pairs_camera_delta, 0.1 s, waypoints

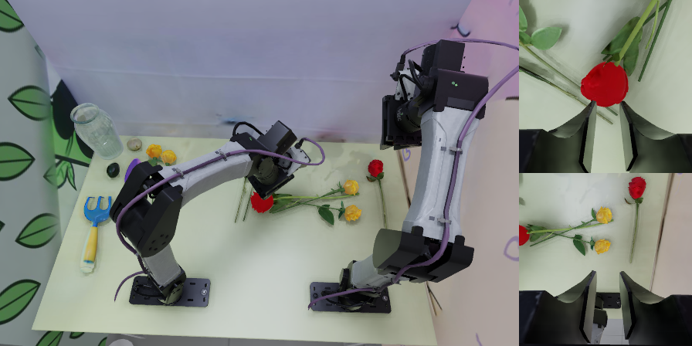R 287 -65 705, 0 6 100, 100 4 0, 26. L 16 49 883, 27 29 92, 52 76 -39, 26. Camera 870, 0 -52 -86

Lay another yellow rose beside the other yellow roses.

R: position x=+0 y=+0 z=+1 rotation rx=+0.1 ry=+0.6 rz=-0.2 grip=-1 | L: position x=+47 y=+23 z=-15 rotation rx=-3.4 ry=+5.9 rz=+9.4
